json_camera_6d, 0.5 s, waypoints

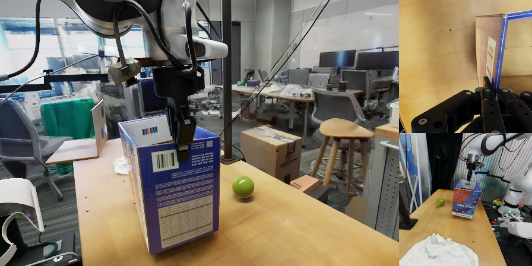R -33 41 438, 6 95 30, -31 -27 91, 3. Camera 393, -5 -95 -30
{"arm": {"position": [-0.033, 0.041, 0.438], "rotation": [-0.949, 0.148, -0.279, -0.310, -0.271, 0.911], "gripper": 0.003}}

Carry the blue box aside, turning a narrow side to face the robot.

{"arm": {"position": [-0.039, -0.004, 0.369], "rotation": [-0.999, 0.042, 0.035, 0.021, -0.301, 0.953], "gripper": 0.000}}
